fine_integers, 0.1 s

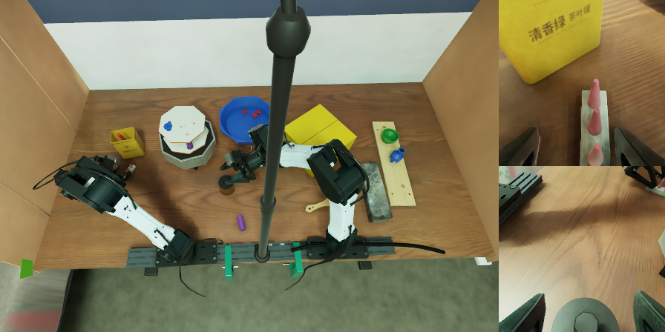R 247 113 114, -27 86 -44, 96 29 -1, 55. L 321 522 28, 73 -34 -59, -45 -89 -4, 50. Camera -189 46 992, 47 -1 -88, -4 -100 0
24719,11279,11431,-12660,-16966,-7770,5532,32135,52199,2828,25775,-6476,13242,4979

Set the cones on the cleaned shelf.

24704,11277,11432,-12658,-16979,-7768,5629,32288,50810,1574,25613,-6038,12770,5003
